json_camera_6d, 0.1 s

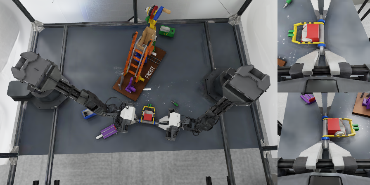R 97 157 945, -86 2 51, 16 -94 30, 9. L -17 138 947, 71 32 63, -16 94 -29, 10. Camera 968, -1 -30 -95
{"right": {"position": [0.097, 0.157, 0.945], "rotation": [-0.490, -0.343, -0.802, 0.159, -0.939, 0.304], "gripper": 0.009}, "left": {"position": [-0.017, 0.138, 0.947], "rotation": [0.687, -0.102, -0.719, -0.165, 0.943, -0.291], "gripper": 0.010}}

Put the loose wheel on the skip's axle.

{"right": {"position": [0.097, 0.157, 0.945], "rotation": [-0.489, -0.343, -0.802, 0.159, -0.939, 0.304], "gripper": 0.022}, "left": {"position": [-0.013, 0.133, 0.943], "rotation": [0.677, -0.116, -0.727, -0.158, 0.942, -0.297], "gripper": 0.022}}
